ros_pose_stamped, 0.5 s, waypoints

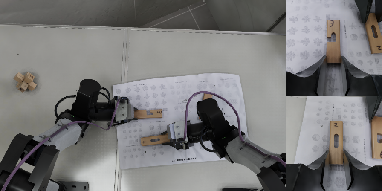R 179 -26 22, -18 91 -38, 98 19 -2, 27. L 255 75 23, 6 -92 -38, -100 -7 2, 27. Camera 146 42 1028, 17 1 -99, 4 -100 0
right_pose: {position: {x: 0.1794, y: -0.0262, z: 0.0224}, orientation: {x: -0.533, y: -0.638, z: -0.348, w: 0.433}}
right_gripper: {position: 0.0270}
left_pose: {position: {x: 0.2546, y: 0.0747, z: 0.0227}, orientation: {x: 0.612, y: -0.563, z: 0.402, w: 0.383}}
left_gripper: {position: 0.0267}

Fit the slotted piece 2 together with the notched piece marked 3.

right_pose: {position: {x: 0.1938, y: -0.0224, z: 0.0790}, orientation: {x: -0.491, y: -0.643, z: -0.420, w: 0.412}}
right_gripper: {position: 0.0000}
left_pose: {position: {x: 0.2693, y: 0.0713, z: 0.0853}, orientation: {x: 0.572, y: -0.577, z: 0.465, w: 0.352}}
left_gripper: {position: 0.0000}
